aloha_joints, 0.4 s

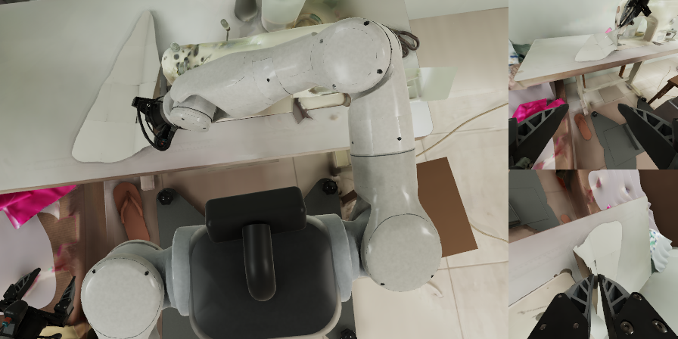R joints 22 -90 -34 -98 30 14 21, 362 195 133, 19 50 -84, 34 77 54, 9. L joints 163 -79 -156 -97 -34 -13 -77, 31 471 85, 75 -32 -58, -38 -92 1, 82. Camera 13 9 1075, 20 -3 -98, -15 -99 0
[2.845, -1.379, -2.725, -1.696, -0.602, -0.230, -1.347, 1.00, 0.378, -1.570, -0.587, -1.708, 0.532, 0.246, 0.371, 0.10]

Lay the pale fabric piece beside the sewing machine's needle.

[2.845, -1.379, -2.725, -1.696, -0.602, -0.230, -1.347, 1.00, 0.396, -1.601, -0.627, -1.733, 0.486, 0.253, 0.384, 0.00]
